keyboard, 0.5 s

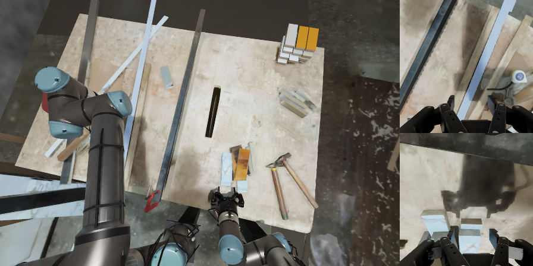R 68 880 -69, 4 83 56, -100 1 6, 68. L -435 705 260, -1 100 3, -96 0 -29, 66. Camera 935, -7 97 23, 100 7 0

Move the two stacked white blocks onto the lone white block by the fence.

R> d1 f19 w12 L> x1
